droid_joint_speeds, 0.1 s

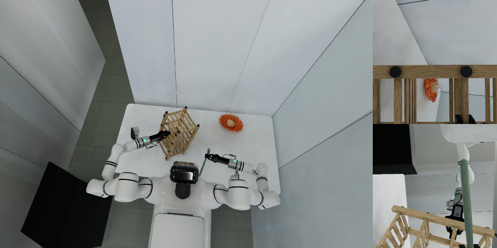R joints 0 93 -105 -61 -40 -88 -30, 250 -126 249, 22 97 -2, 1 2 100, 12. L joints -1 -93 97 94 69 51 163, 379 115 259, 52 -80 -31, 19 -24 95, 9. Camera -153 -9 1412, 47 1 -88, 6 -100 2

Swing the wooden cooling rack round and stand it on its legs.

[0.00, 0.00, 0.00, 0.00, 0.00, 0.00, 0.00, 1.00, -0.01, -0.37, -0.13, -0.51, -0.33, 0.32, 0.90, 1.00]
